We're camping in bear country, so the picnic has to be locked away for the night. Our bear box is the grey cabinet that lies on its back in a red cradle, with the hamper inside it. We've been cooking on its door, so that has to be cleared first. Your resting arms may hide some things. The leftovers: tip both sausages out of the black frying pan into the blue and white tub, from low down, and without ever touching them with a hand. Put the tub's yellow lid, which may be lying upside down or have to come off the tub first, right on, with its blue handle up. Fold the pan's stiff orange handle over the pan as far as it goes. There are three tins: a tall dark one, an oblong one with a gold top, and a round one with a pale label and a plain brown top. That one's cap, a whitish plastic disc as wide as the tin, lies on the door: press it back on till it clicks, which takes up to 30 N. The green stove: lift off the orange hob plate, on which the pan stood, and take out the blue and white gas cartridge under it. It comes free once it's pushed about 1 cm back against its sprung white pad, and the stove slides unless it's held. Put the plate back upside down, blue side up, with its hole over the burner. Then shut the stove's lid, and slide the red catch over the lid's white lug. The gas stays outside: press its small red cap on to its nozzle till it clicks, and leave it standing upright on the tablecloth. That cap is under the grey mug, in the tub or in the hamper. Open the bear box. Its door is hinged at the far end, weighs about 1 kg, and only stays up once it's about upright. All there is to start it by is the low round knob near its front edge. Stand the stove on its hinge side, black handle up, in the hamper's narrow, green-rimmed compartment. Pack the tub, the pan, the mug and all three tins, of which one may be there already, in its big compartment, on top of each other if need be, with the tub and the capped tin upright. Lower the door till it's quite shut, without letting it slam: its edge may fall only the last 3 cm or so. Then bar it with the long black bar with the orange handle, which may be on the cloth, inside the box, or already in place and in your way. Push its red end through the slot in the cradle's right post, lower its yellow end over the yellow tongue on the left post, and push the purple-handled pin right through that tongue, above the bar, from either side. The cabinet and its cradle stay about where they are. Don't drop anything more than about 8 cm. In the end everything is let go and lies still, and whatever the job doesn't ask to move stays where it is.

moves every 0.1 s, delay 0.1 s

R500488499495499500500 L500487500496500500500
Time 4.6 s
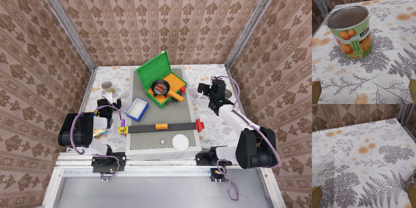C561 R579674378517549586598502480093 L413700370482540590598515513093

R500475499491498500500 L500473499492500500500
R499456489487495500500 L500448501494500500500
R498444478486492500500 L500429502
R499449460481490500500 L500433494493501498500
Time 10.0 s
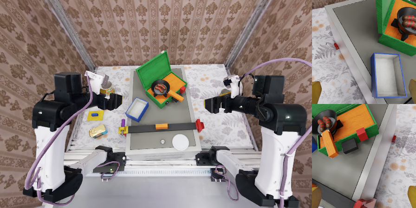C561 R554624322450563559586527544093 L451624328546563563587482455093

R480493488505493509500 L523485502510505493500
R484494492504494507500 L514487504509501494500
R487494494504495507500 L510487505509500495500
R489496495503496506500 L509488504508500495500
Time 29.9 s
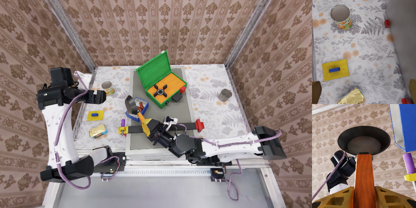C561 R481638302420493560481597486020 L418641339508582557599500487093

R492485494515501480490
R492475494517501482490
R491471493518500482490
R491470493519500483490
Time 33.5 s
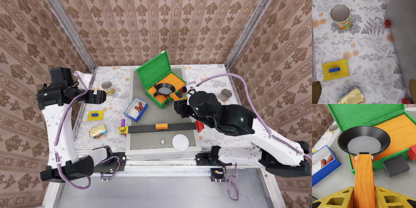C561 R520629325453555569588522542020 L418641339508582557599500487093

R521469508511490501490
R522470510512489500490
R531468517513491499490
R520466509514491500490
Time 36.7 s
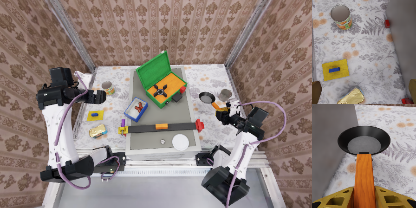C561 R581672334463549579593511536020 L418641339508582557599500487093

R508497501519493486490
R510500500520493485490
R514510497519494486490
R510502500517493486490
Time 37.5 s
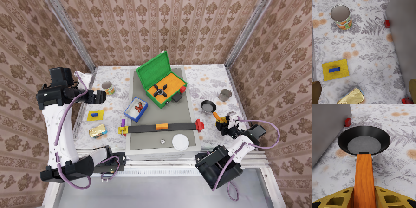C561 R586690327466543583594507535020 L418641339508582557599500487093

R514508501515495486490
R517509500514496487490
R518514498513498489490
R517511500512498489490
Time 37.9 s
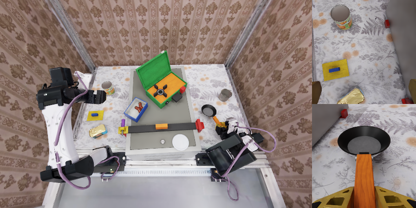C561 R589699324466541585594508534020 L418641339508582557599500487093

R515507503512497487490
R515504506512497486490
R514504506511498488490
R514502506510498489490
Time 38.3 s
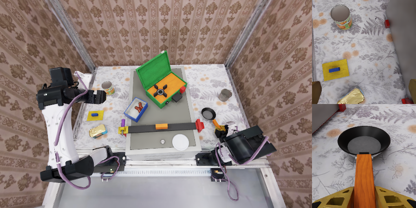C561 R590706322466540585594509534020 L418641339508582557599500487093

R515500507510498489490
R514498507509498489490
R513499506507499490490
R513500506506499490490
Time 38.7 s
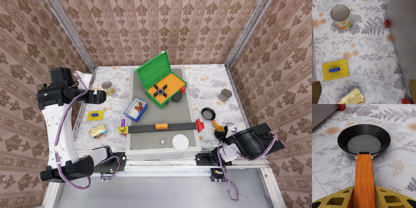C561 R590708322465537586594508534020 L418641339508582557599500487093

R512502505506499492490
R511503505505499493490
R511502505504499493490
R511500504504498491490
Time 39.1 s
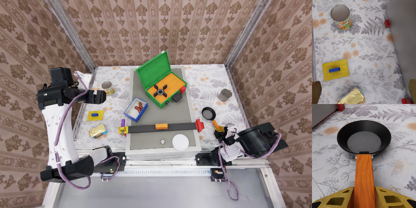C561 R590710323466535587594508534020 L418641339508582557599500487093

R511499504503498491490
R511499504503498492490
R511498504503499491490
R511498504503499491490
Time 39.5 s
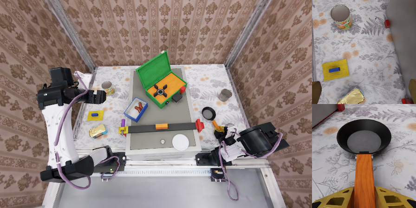C561 R591710323466534587594507534020 L418641339508582557599500487093

R510498504502499492490
R508498503502499494490
R507498502502499495490
R506498502501499496490
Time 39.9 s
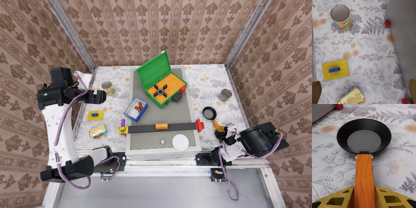C561 R592710323467535588594503534020 L418641339508582557599500487093

R502498501
hold
hold
hold
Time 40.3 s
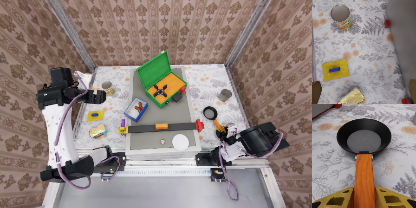C561 R594710324468535588594499535020 L418641339508582557599500487093

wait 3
R498499500
R498499500
hold
hold
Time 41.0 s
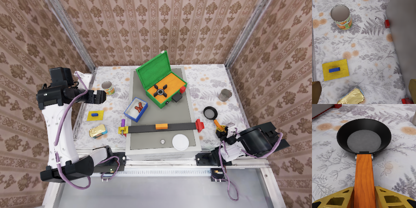C561 R594710324468535588594499535020 L418641339508582557599500487093

hold
hold
hold
R500498500493501502490
R501496500486502502490
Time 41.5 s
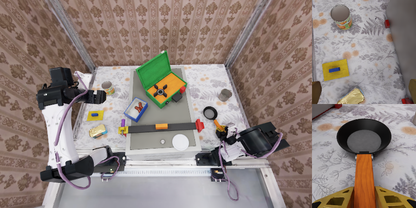C561 R593710324467536588594500535020 L418641339508582557599500487093

R501495500480502499490
R502496498476503498490
R502498497473505498490
R502500496471506497490
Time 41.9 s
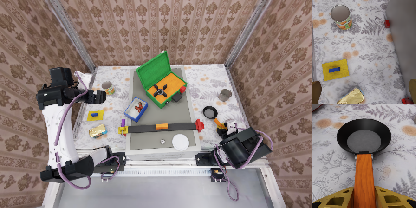C561 R593706325470550581593497537020 L418641339508582557599500487093

R502501496470506496490
R504502496470507495490
R506503495470508494490
R508503495470509492490
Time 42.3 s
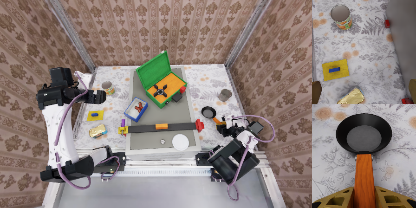C561 R591703326472569567592499539019 L418641339508582557599500487093

R509502496471509490490
R511501496471509488490
R512501497472509488490
R513502497472509488490
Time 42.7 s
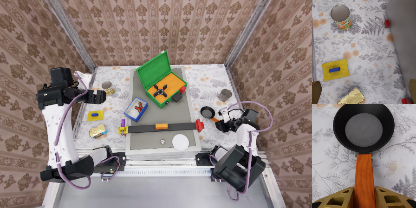C561 R590701327478585548592501539019 L418641339508582557599500487093

R513503498472508487490
R512502499473507486490
R512501499473507486490
R512501500473506485490
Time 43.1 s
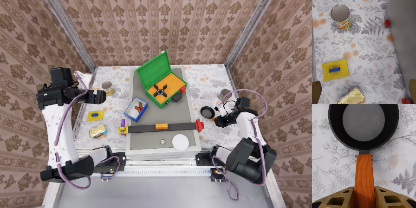C561 R589700329486596525592503538019 L418641339508582557599500487093

R512501500474506485490
R512501500474505484490
R512501499474505484490
R511501500474504484490
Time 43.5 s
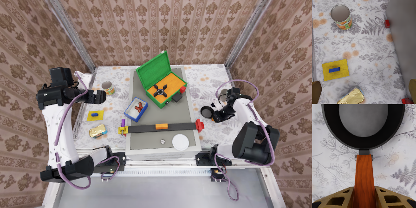C561 R589699331495600501593504537019 L418641339508582557599500487093

R511501499473504484490
R510501499474503484490
R511501496480503486490
R511502496481502487490
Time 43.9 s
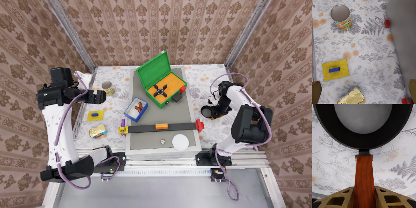C561 R588699334504598478593504535019 L418641339508582557599500487093

R510501497480501487490
R510502498482500488490
R509503497484499488490
R509502497485499489490
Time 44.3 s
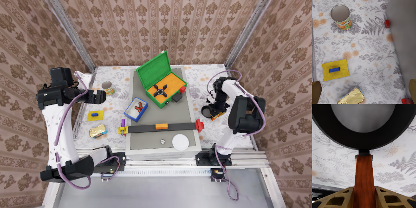C561 R588699335509593465594504534020 L418641339508582557599500487093

R509502496488499490490
R510502495490499492490
R510503494493498493490
R510503495493498493490
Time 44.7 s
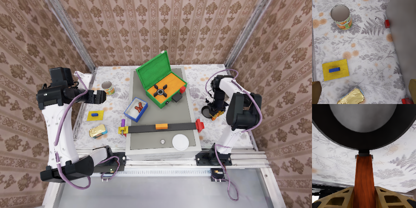C561 R588699335512590459594503533020 L418641339508582557599500487093

R510503496494498493490
R510503496494498493490
R509503497495498494490
R507502498497499496490
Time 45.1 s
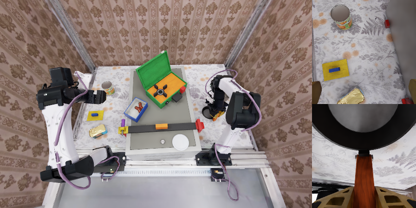C561 R589699334515588456594502534020 L418641339508582557599500487093

R504501499499499497490
R502501500
R501500501
hold
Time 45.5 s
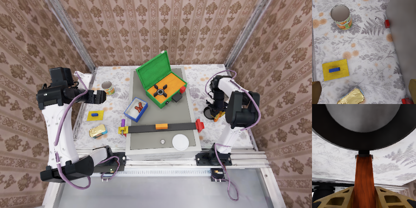C561 R591699334518587454594499535020 L418641339508582557599500487093

hold
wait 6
R499501501500500501521
R499501500500500501521
R499501500500500501518
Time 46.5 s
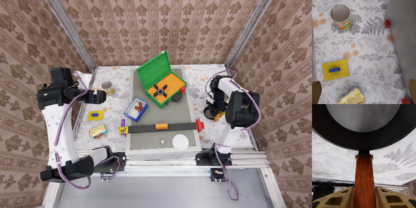C561 R591699334519587454594499535031 L418641339508582557599500487093

hold
hold
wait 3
R499501501506500503500
R499501501512499505500
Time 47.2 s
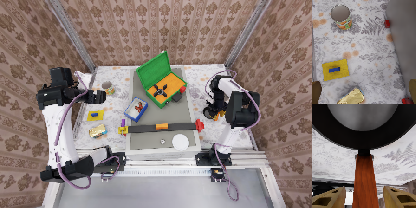C561 R591699334518587454594499535040 L418641339508582557599500487093

R499501501519499507500
R500496504525499508500
R501494509529500509500
R501496512530499510500
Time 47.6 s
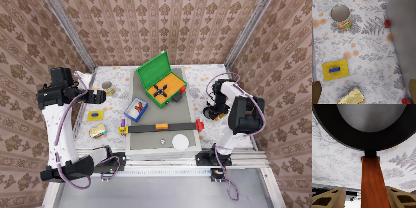C561 R590700332513593466594500535040 L418641339508582557599500487093

R500499513530498510500
R500499514531498510500
R500498516532498510500
R500496518532498510500
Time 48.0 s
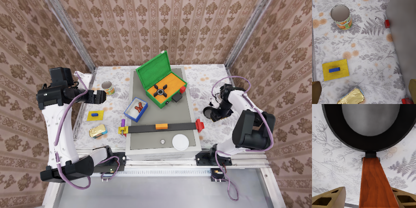C561 R590700331503599488594501534040 L418641339508582557599500487093

R499495519533497509500
R499494520533497509500
R499492520534497509500
R500491521534497508500
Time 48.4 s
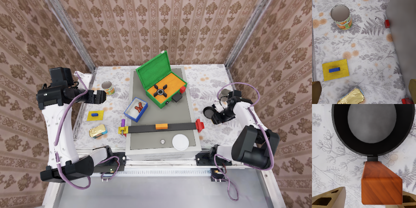C561 R589701330492599512594503534040 L418641339508582557599500487093

R500489522535496508500
R500488522535496507500
R501487522536495507500
R501485522537495506500
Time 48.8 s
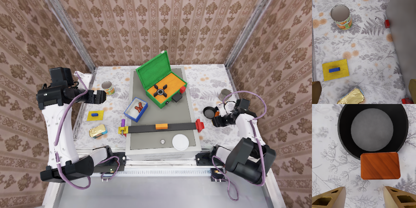C561 R589702330483592535594505533040 L418641339508582557599500487093

R501484522536496505500
R501482522536496504500
R501480521531497503500
R502480519528497502500
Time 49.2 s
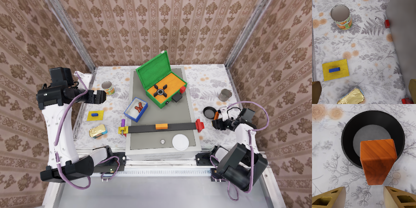C561 R588703331475579556594507532040 L418641339508582557599500487093

R503480518522497499500
R503482515517497497500
R504483513514497496500
R504485511512498495500
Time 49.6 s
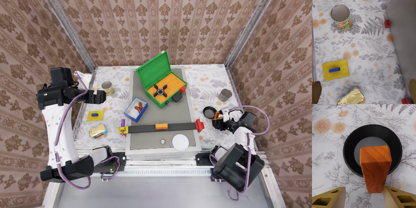C561 R588701333472571565594507533040 L418641339508582557599500487093

R504486510511498495500
R504487510511498495500
R504489508509499496500
R504493506506499497500
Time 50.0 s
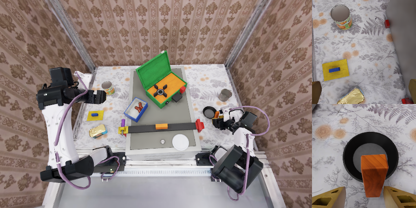C561 R588699335472567569594503535040 L418641339508582557599500487093

R503496504503500498500
R502498502
hold
hold
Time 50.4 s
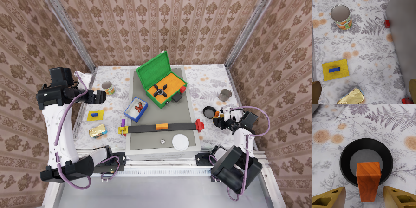C561 R589698336473565572594500535040 L418641339508582557599500487093

hold
R499501501
R499501502
R498501504
R498502505
R498502504
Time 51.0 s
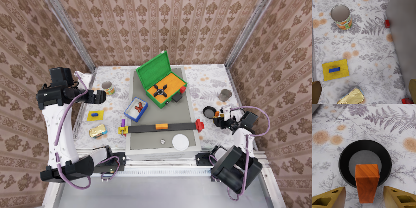C561 R589697337473564572593499536040 L418641339508582557599500487093

R500503502498502501500
R501504500497502502460
R501505499497502502460
R500505499497502502482
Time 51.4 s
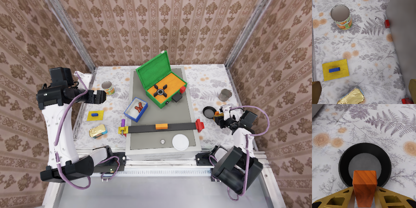C561 R589697337473563573593498536019 L418641339508582557599500487093

R500505499497502502482
R500505499497502501482
R500506501491503499490
R499507502485505497490
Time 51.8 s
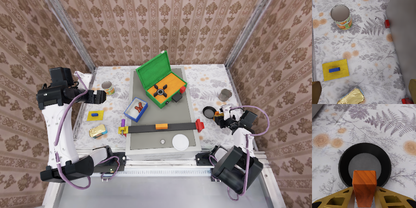C561 R588697338473563572593499536019 L418641339508582557599500487093

R500508503478505494490
R502509502474505492490
R504512500472506491490
R505514497471506491490
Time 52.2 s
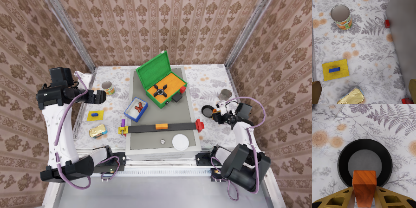C561 R586697342476575562593499537019 L418641339508582557599500487093

R505514494470506490490
R505515492469505489490
R505514491469505489490
R505513490469504489490
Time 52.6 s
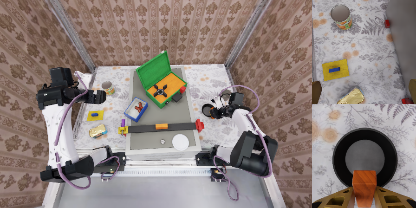C561 R586700345484589542593500536019 L418641339508582557599500487093

R505512489469504489490
R505510489470503488490
R505509488470503488490
R505508488471502488490
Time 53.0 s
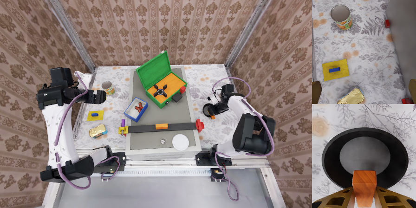C561 R585704347493598517593501535019 L418641339508582557599500487093

R506508487470502488490
R505507486470502488490
R506508484469502487490
R507510482470501487490
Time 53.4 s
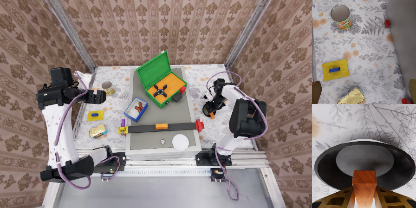C561 R584707349502600494594501535019 L418641339508582557599500487093

R507510480475501490490
R508512478476501491490
R508514477475500491490
R509515477474500491490
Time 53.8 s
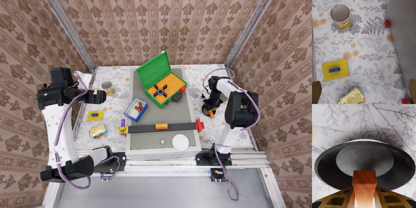C561 R584707350508597479594499534019 L418641339508582557599500487093

R509516476475499491490
R509517474475499491490
R509517474478499492490
R510516473480499494490
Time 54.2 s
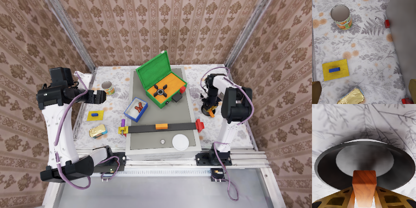C561 R584708351513594469594499534019 L418641339508582557599500487093

R510516473483499495490
R509516475484499495490
R508515476485499495490
R509515477485499495490
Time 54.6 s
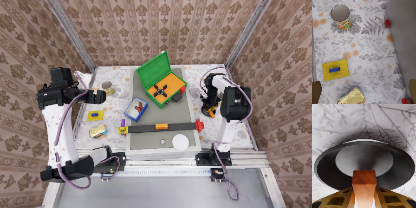C561 R584708350514593466594499534019 L418641339508582557599500487093

R509515477485499495490
R509515477485499495490
R509515477485499496490
R509515477486499496490
R509515477486499496490
R508515477485499496490
R508515477486499496490
R508515477486499496490
R500500500500500500490
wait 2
R502501499
R502501499499500499522
R502501499499500499522
R503500498499500499518
R502499494497500500500
R502498492496500500500
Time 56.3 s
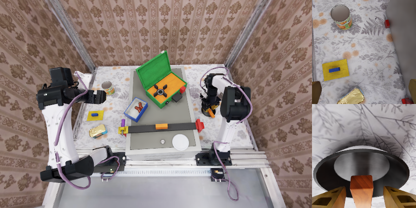C561 R584709352514594468594498534040 L418641339508582557599500487093

R500499492496500500500
R499490496495500500500 L497505501501493501500
R497480499494500500500 L495511501502485501500
R496467503499501501500 L491517502503479501493
R495457505504501502500 L487516504505476501493
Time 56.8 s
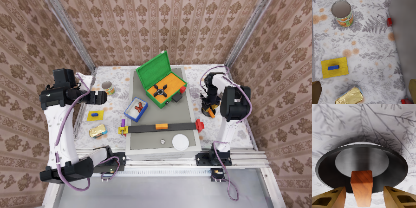C561 R584707352514593467594498534040 L419645339505583556600499492092

R495460500504501503500 L485509507506478501500
R494453496511501504510 L483510509506477502495
R493445494517502506510 L483514509506475502495
R493439491522502507511 L483518508506472502492
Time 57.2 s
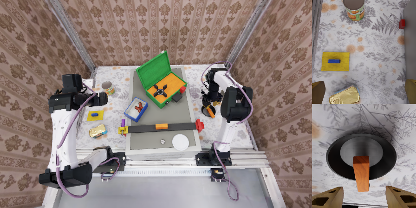C561 R583698354512595472594498533047 L416651339494583555599500511084

R492442489523502508507 L481519508507470502495
R493448488522502509510 L480517509508469502493
R494453491522502509507 L479517508508469502495
R494454494523501509510 L479516508508469502493
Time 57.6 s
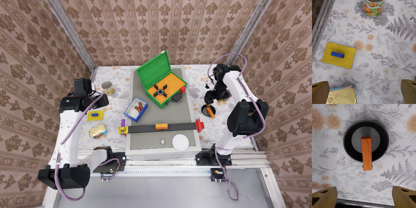C561 R581681350506600493595497530061 L413661340480583552594501534075

R493453496525501508507 L479517508508469502495
R493451498526501508527 L480519508507469502493
R493450499528501508524 L480523508506469503495
R493450500528501508512 L480525508505469503492
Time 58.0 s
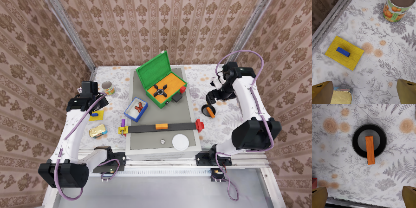C561 R580668346499599513596498526086 L409668341466582547582500558066

R493449501529500508500 L480524507505469503494
R493448503529500508500 L480524506505469503493
R493447504529501508500 L481524505505470504495
R493450505527500506500 L481525503505470504493
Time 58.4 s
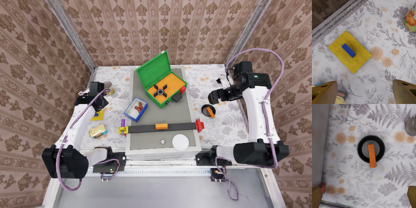C561 R579655343492594533597500524092 L405676343455581537563500578057

R494451507526501505500 L482525502504470504495
R496460510521500504500 L482525501504470504493
R498467512518500502500 L482526500503470505495
R499473513515500501500 L481525500503470505493
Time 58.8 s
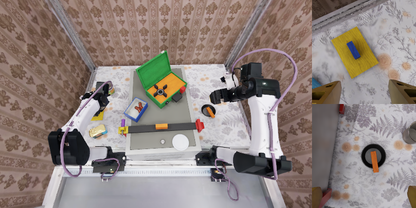C561 R577648341489589544597501522092 L402685344446581524540500591049

R499475512515500501500 L481522500503471505495
R499475512514500501500 L484512500504478506500
R499475512514499500500 L484507501504481506495
R499478510513499500500 L484503501504483506495
